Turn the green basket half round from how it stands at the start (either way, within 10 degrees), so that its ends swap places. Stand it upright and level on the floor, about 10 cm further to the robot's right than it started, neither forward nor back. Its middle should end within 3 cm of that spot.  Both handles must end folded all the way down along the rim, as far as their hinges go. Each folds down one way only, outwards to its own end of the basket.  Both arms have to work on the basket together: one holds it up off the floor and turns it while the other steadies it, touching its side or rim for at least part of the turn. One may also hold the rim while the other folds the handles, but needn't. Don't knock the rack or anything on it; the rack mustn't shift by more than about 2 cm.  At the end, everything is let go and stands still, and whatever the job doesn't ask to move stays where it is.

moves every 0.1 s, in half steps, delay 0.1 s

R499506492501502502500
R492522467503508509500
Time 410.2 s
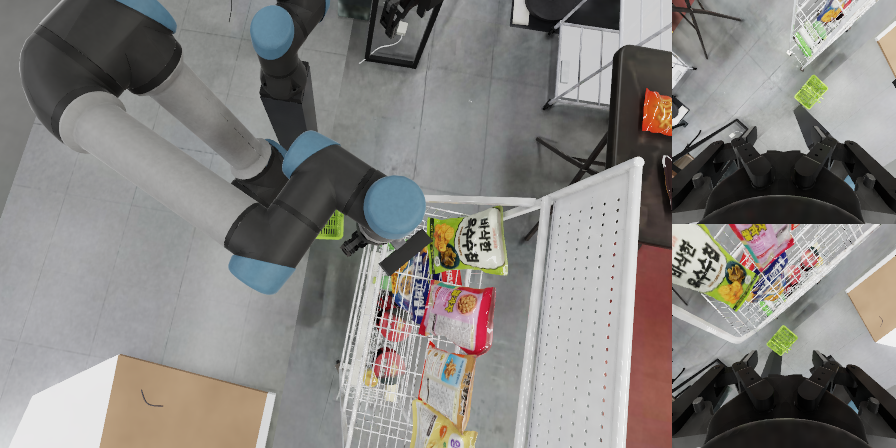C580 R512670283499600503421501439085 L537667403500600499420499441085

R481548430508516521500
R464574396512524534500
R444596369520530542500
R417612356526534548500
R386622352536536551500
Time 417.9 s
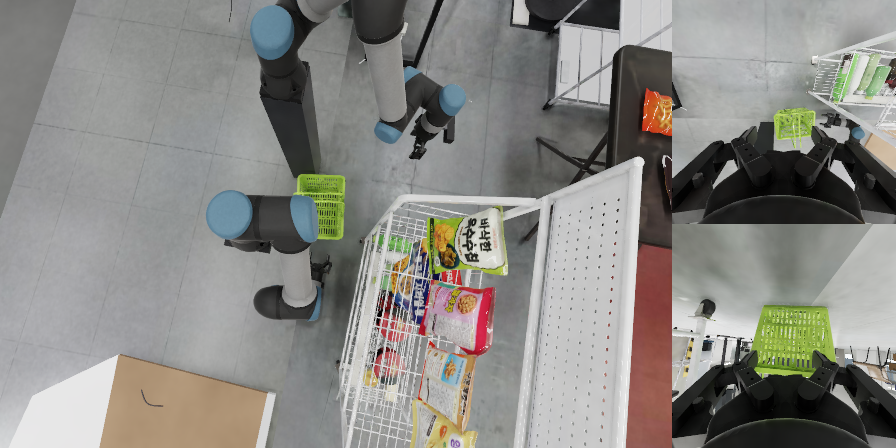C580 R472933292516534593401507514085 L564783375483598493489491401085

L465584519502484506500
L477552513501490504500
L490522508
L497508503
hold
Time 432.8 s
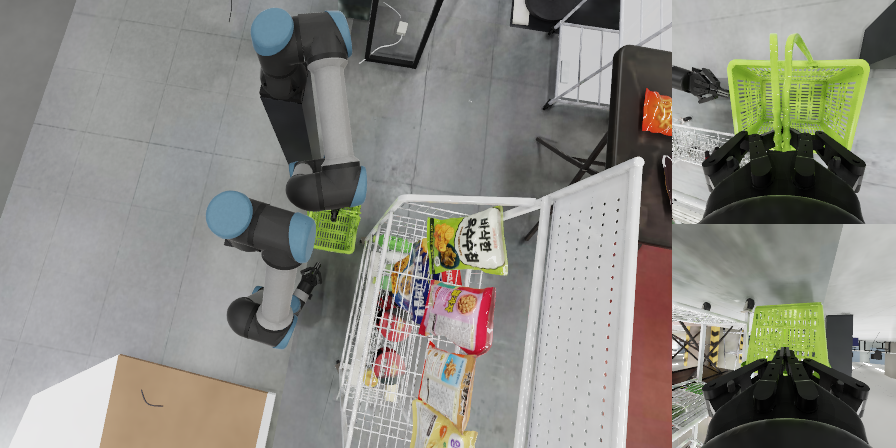C580 R471918276547527584412505548001 L494879335495598480516521597000

R499492492500500500540 L480508486474500503500
R499492492500500500540 L481508488476500505500
R497494491500502500540 L479506490480500503500
R496492489500502500540 L479506489480498503500
R495492487500502500540 L477506489480498503500
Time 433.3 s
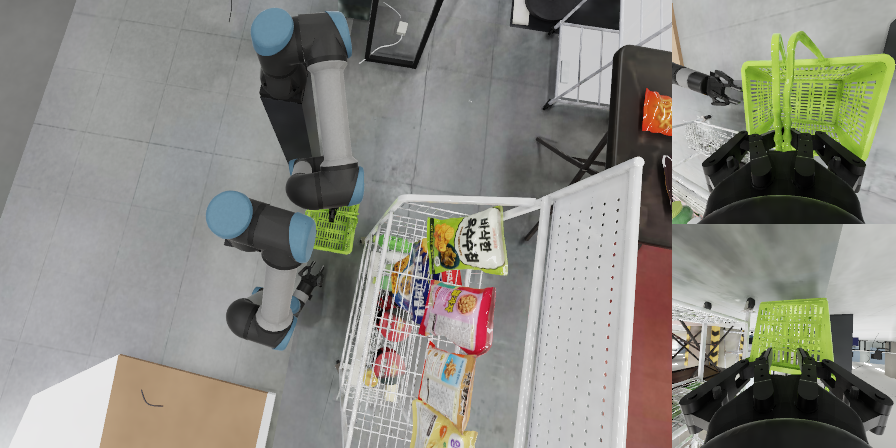C580 R471917275548527584413505548053 L490880332493593463515537592000

R497490486500500500532 L477506489484498502500
R496492484500500500519 L475506490487498500500
R496490484500500500507 L475508490487496500500
R496490484 L475508490490494502500
R496490484 L473508491490494502500
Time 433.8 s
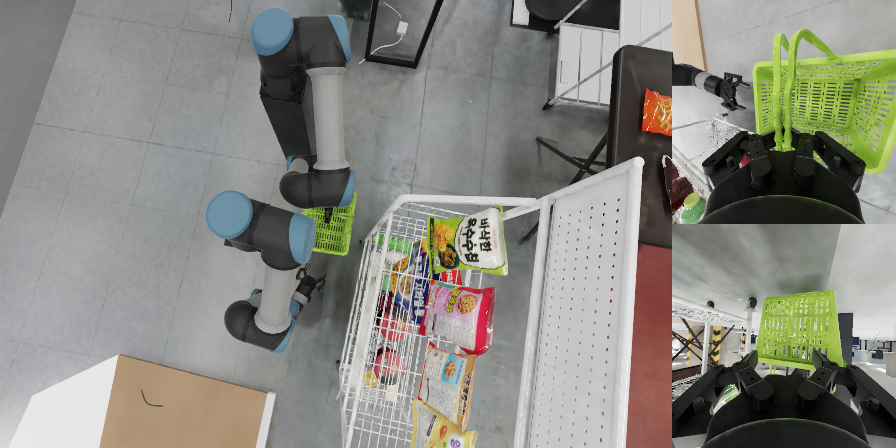C580 R470915273548527584413505548085 L485881329493588454512547588000

R496490484498502501500 L473508491492494501500
R494490485 L473508491494494500500
R494488485 L472508489496494500500
R496490482 L473508491496496500500
R496490484 L475512490496496500500
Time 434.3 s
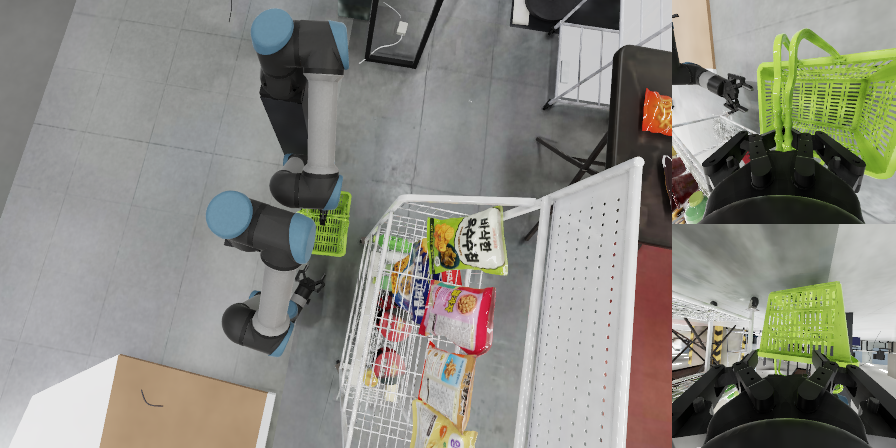C580 R470913270548527583413505549085 L479883327495586449508552585000

R496490482499502498500 L475514490496494500500
R494490485 L475514490498494501500
R496490482 L475514490498494501500
R496490484 L477516489500494500500
R496490484 L479516490
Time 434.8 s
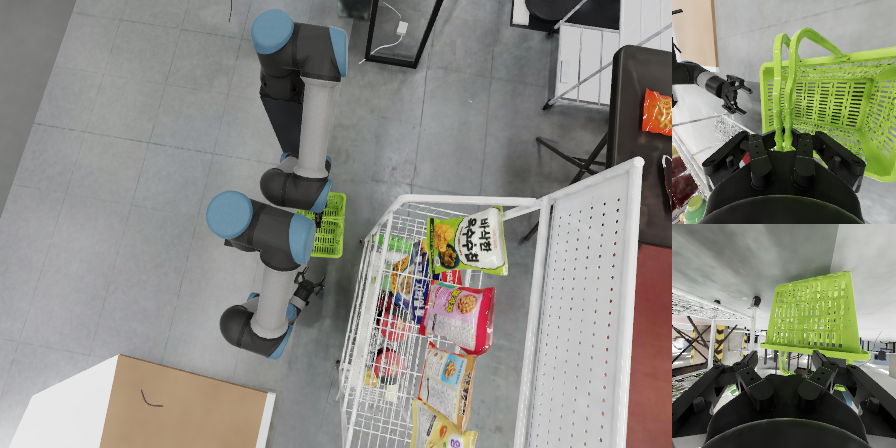C580 R469911268549527583413506550085 L474886324497584446504554584000

R494490485 L481516490500496500500
R494488483500502500500 L481518488
R495490487 L484516491
R497490486 L492514490
R496490484 L498514490499498498500
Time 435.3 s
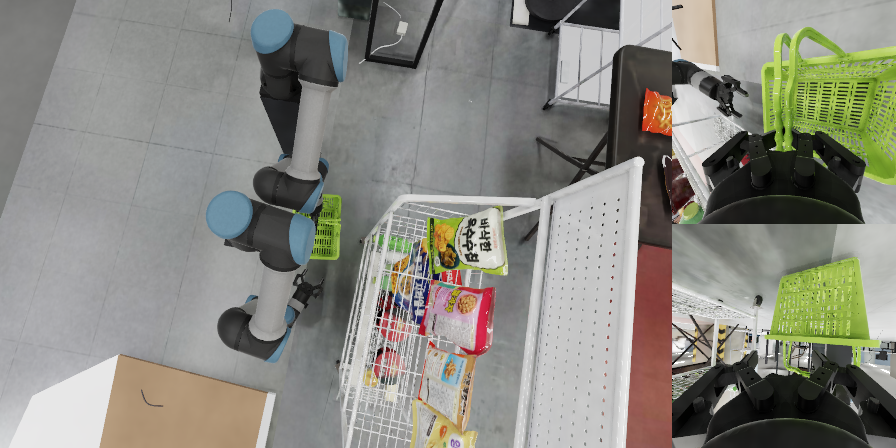C580 R468909265550527582414506550085 L470889321498584446502554584000

R496488482 L498516490
R494490485 L500516496
R497494491 L500510500500500500540
R497496492 L501506502500500500540
R500498496 L501502504500500500540
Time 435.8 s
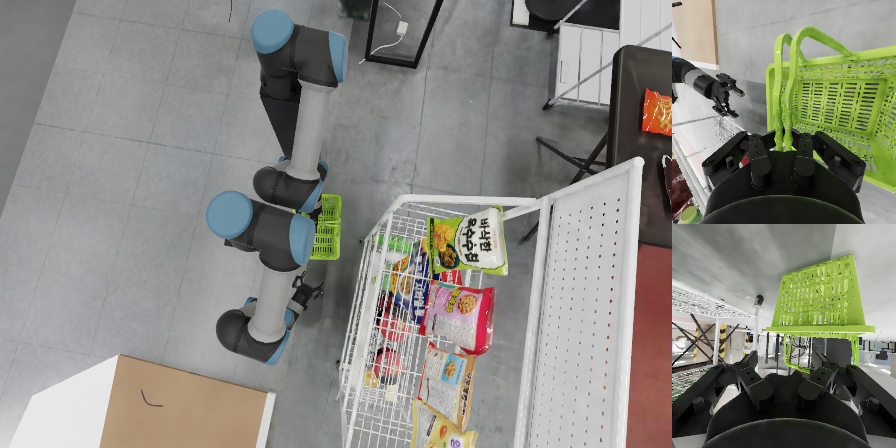C580 R467908263550527582414506550085 L470891319499584445502555584013

R500498496 L501502504500500500538
L501502504500500500526
L501502504500500500514
L501502504
L501502504
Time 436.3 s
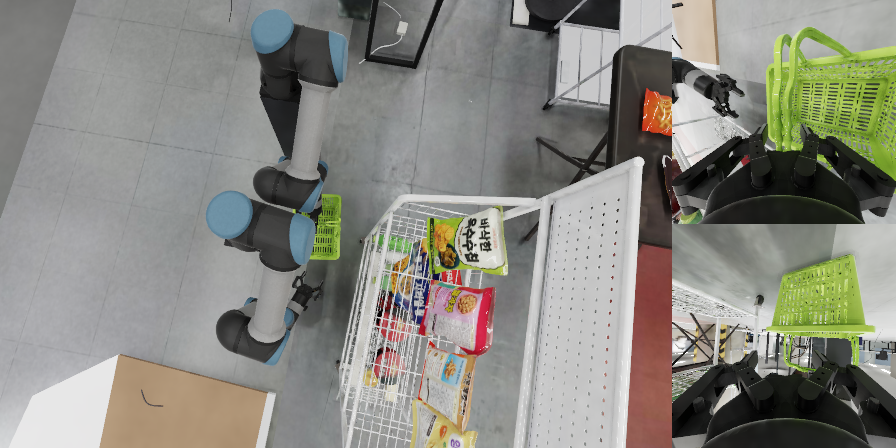C580 R467908263550527582414506550085 L470891319499584445502555583051

L501502504
hold
hold
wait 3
L502490506501502502500
L503480514501504502500
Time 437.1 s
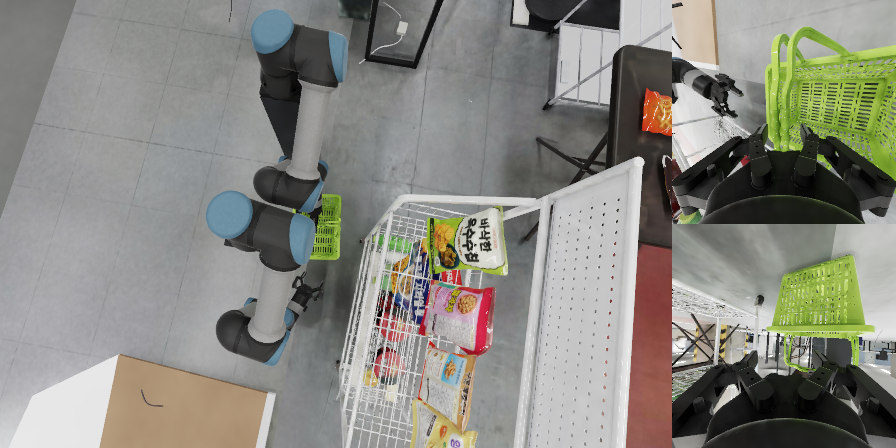C580 R467908262550527582414506550085 L470892320498584445502555584051

L504472518501506504500
L504470516500506504500
L506470515500506504500
L504476511
L503478509501504502500
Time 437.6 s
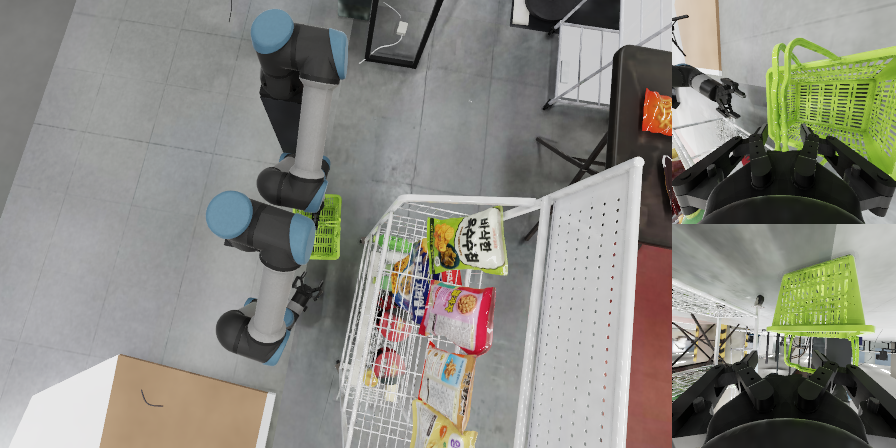C580 R467908262550527582414506550085 L471886323494584445504555584051

L503478508500504504500
L503474509500506504500
L503476509500506504500
L503478508
L503482508499504503500
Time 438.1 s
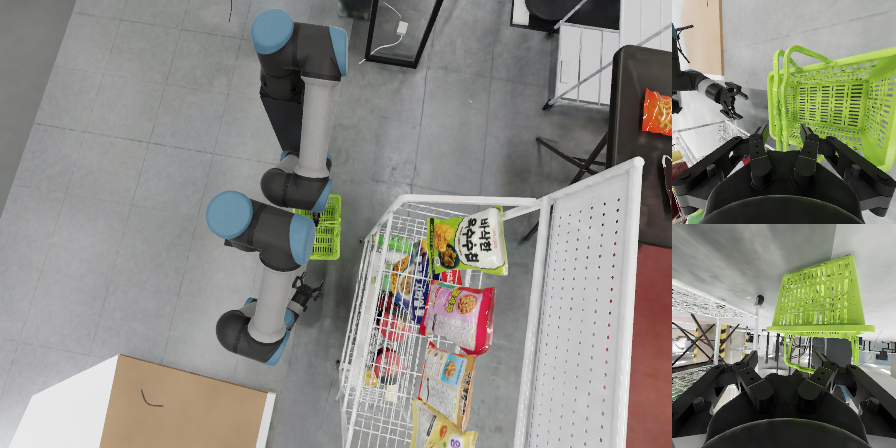C580 R467908262550527582414506550085 L472882326489583446506555583051

L501486504
L502486499499502503460
L501486497498502501460
L502484495496502501460
L500486496496502501465
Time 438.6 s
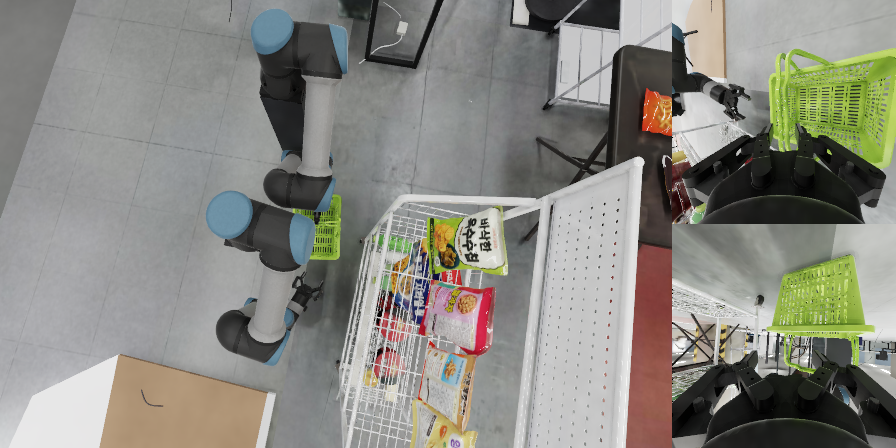C580 R467908262550527582414506550085 L472879327488583445506556583028

L501486497498502501480
L501488497498502501490
L501488497
L500488496
L500490496
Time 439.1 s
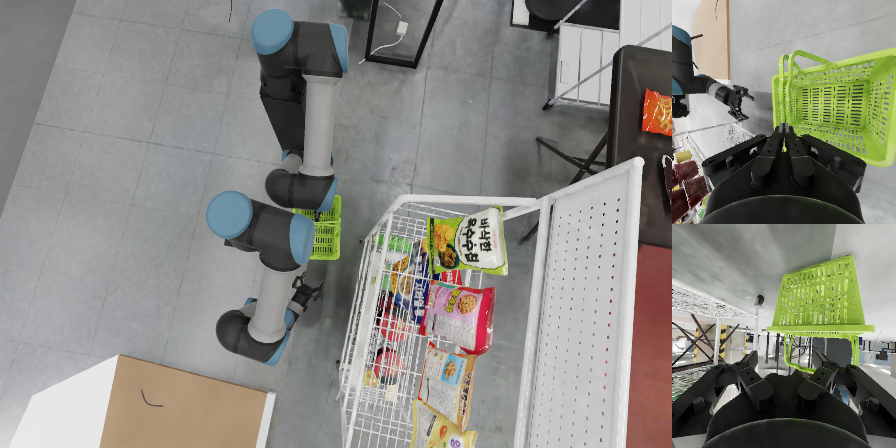C580 R467908262550527582414506550085 L473877327487582444507557582002

L500496496
L500502496
L500504496499498498499
L501504497
L500504500
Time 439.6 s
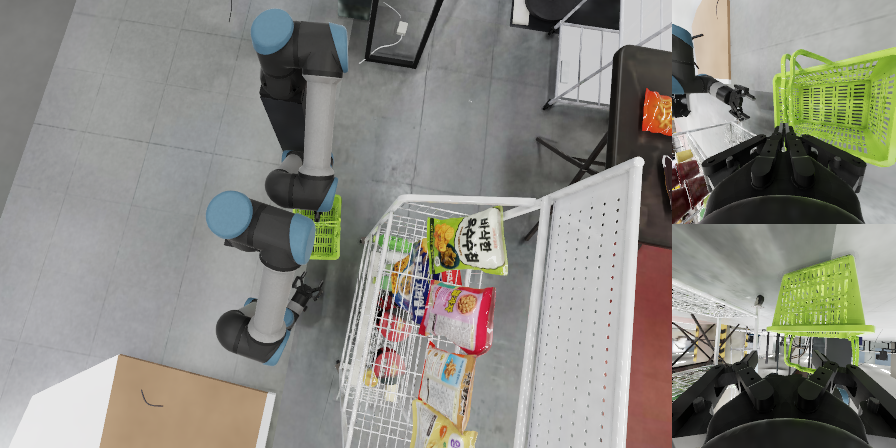C580 R467908262550527582414506550085 L473877326488581443506558581002

L500506500502500499499
L500506500501498497499
L500506500
L499506498
L499506498502500499499
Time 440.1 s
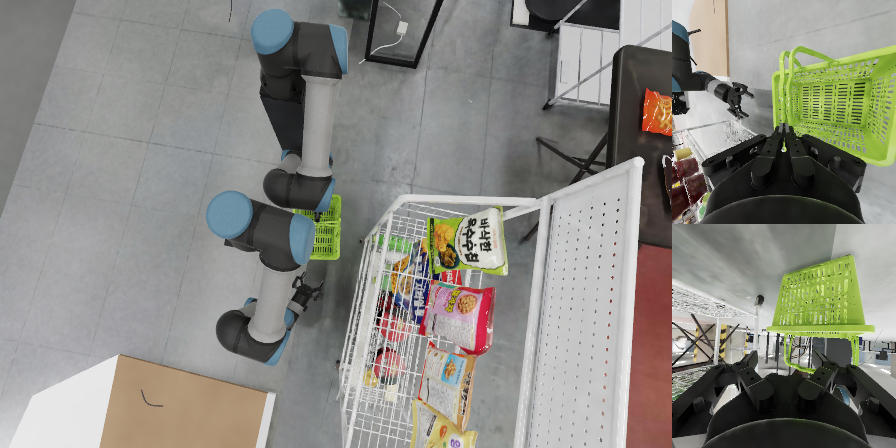C580 R467908262550527582414506550085 L473878326489582443506557582002

L499506498
L500504500
hold
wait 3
L495504493500494496499
L493506488500490494499
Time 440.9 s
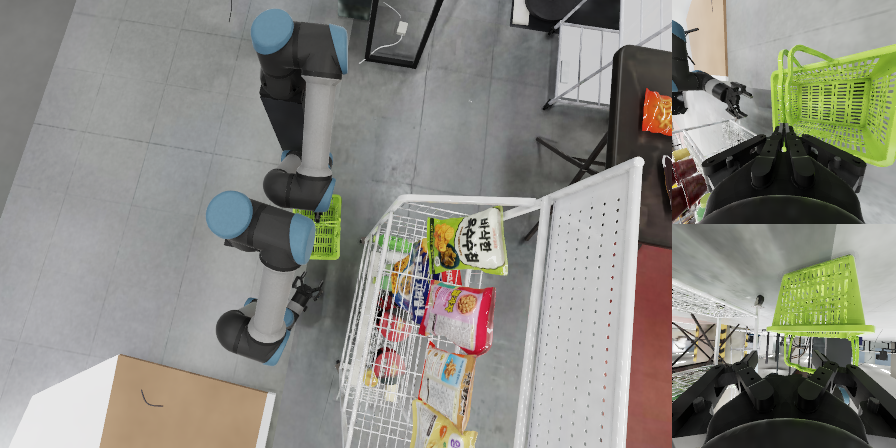C580 R467908262550527582414506550085 L473879326490582444506557582002

L493506488500490494499
L494506489500494496499
L492508490500494496499
L492508484501494497499
L493508481
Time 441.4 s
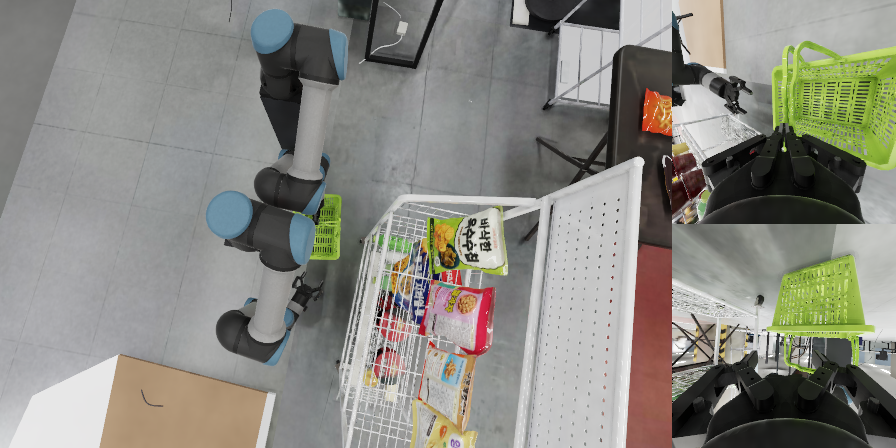C580 R467908262550527582414506550085 L472880323498583444503556583002

L494504479
L494502479
L500500500
L500500500500500500499
L500500504
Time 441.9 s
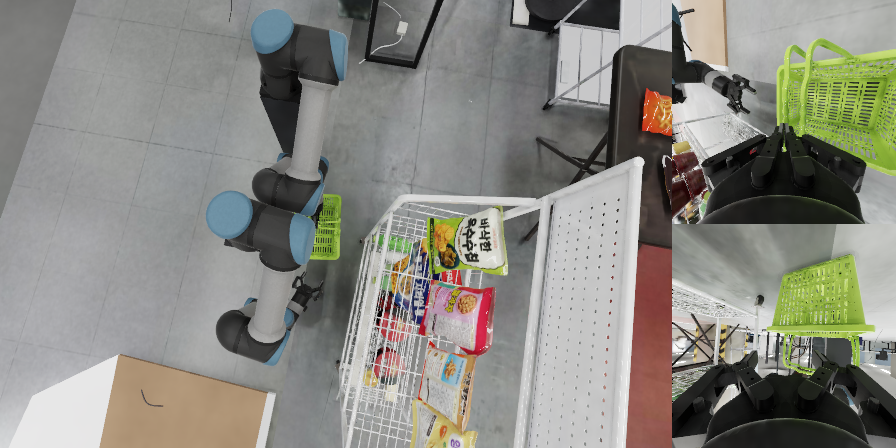C580 R467908262550527582414506550085 L471880319498582443502557582002

hold
hold
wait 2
L499498492
L498498484
L498496477498500501499
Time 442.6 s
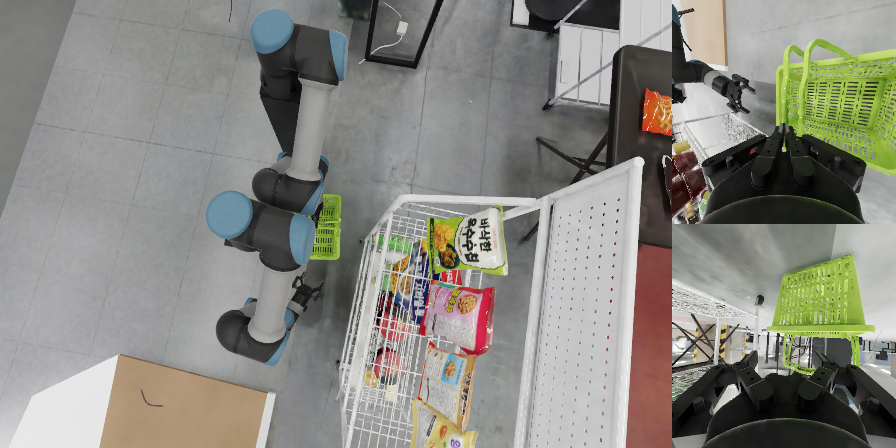C580 R467908262550527582414506550085 L471880319498582443502557582002

L497496475
L499496479
L499498479498500501499
L498500477496500501499
L499500473
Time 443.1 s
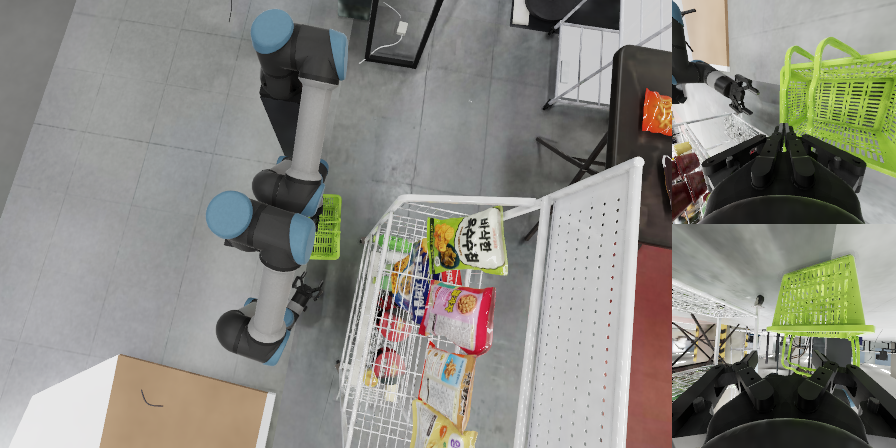C580 R467908262550527582414506550085 L471880315498582443502558582002

L499500473494500500499
L499500475
L499500475
L501500480498500501499
L501502478496500500499
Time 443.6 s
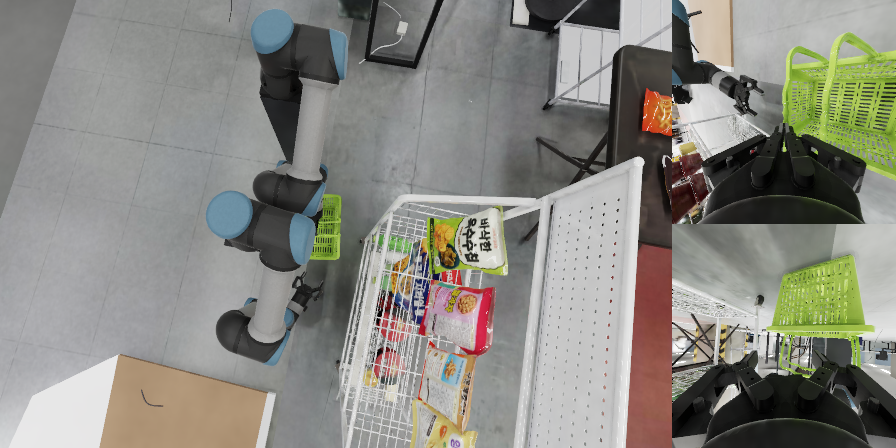C580 R467908262550527582414506550085 L470880310497580440502560580002

L501504478
L500506477496500500499
L501506478
L500506477496500500499
L501508480
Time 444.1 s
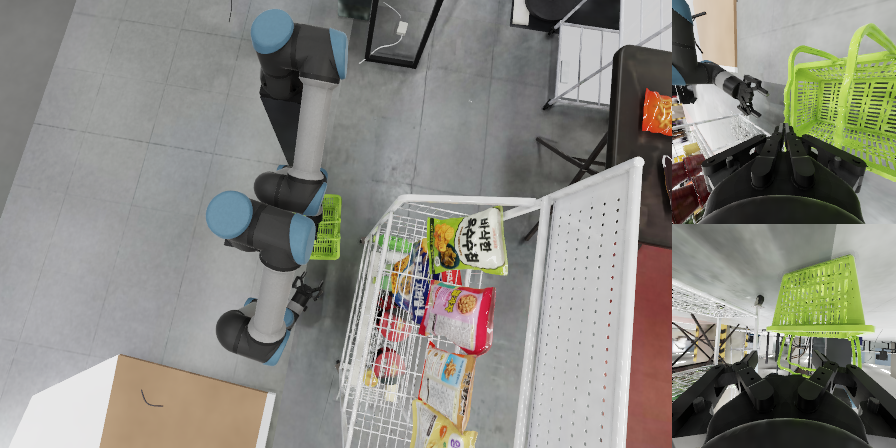C580 R467908262550527582414506550085 L470881305497579438502562579002

L501508480496498500499
L500506487
L500506489
L500508489497500499499
L501508487
